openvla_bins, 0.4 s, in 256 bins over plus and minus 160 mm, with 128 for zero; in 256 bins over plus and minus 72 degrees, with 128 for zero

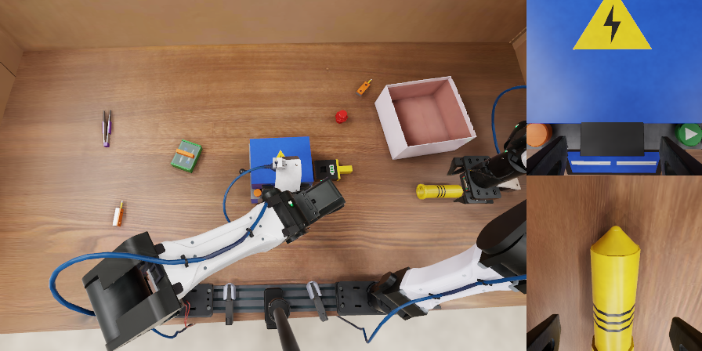R 490 29 751, -6 32 94, 2 95 -32, 69. L 49 37 711, -3 -25 97, 100 -4 2, 59. Camera 787, 0 -31 -95

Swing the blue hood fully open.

127 132 143 128 128 128 186 128 126 124 129 128 128 83
